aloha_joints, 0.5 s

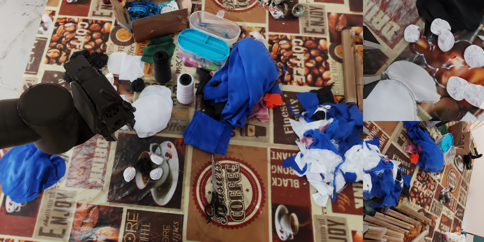R joints 23 -21 -63 -153 11 74 95, 252 -436 216, 73 31 -61, 38 -93 -1, 107. L joints 92 129 74 -121 170 -19 74, 379 149 42, 0 0 -100, 59 -80 0, 37. Camera 153 3 711, 35 -1 -94, -1 -100 0
[1.606, 2.252, 1.284, -2.114, 2.964, -0.327, 1.299, 0.35, 0.394, -0.373, -1.106, -2.667, 0.195, 1.296, 1.650, 1.00]

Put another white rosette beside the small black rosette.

[1.617, 2.260, 1.356, -1.612, 2.985, 0.122, 1.274, 0.39, 0.394, -0.373, -1.106, -2.667, 0.195, 1.296, 1.650, 1.00]
